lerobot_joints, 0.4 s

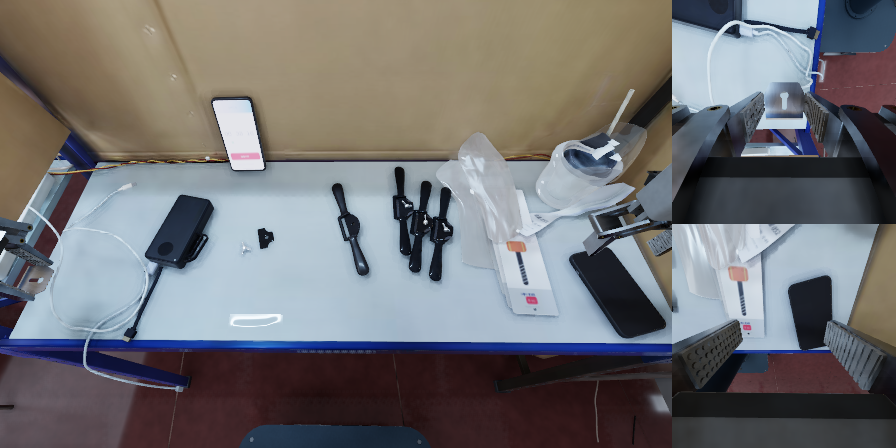R joints -61 79 119 -106 20 141 -1, 445 -419 120, -3 -1 -100, 0 -100 1, 81. L joints 44 81 -87 -104 -45 138 44, 397 417 122, -1 -2 -100, -100 0 1, 43. Camera 232 -21 545, 51 2 -86, 1 -100 -2
{"right_j1.pos": -61.2, "right_j2.pos": 79.2, "right_j3.pos": 118.5, "right_j4.pos": -105.6, "right_j5.pos": 19.6, "right_j6.pos": 141.3, "right_j7.pos": -1.3, "right_grip.pos": 100, "left_j1.pos": 44.3, "left_j2.pos": 80.9, "left_j3.pos": -86.6, "left_j4.pos": -104.4, "left_j5.pos": -44.7, "left_j6.pos": 137.6, "left_j7.pos": 43.7, "left_grip.pos": 54}

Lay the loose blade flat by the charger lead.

{"right_j1.pos": -61.2, "right_j2.pos": 79.2, "right_j3.pos": 118.5, "right_j4.pos": -105.6, "right_j5.pos": 19.6, "right_j6.pos": 141.3, "right_j7.pos": -1.3, "right_grip.pos": 100, "left_j1.pos": 46.4, "left_j2.pos": 79.8, "left_j3.pos": -90.5, "left_j4.pos": -106.8, "left_j5.pos": -43.6, "left_j6.pos": 140.1, "left_j7.pos": 47.0, "left_grip.pos": 50}
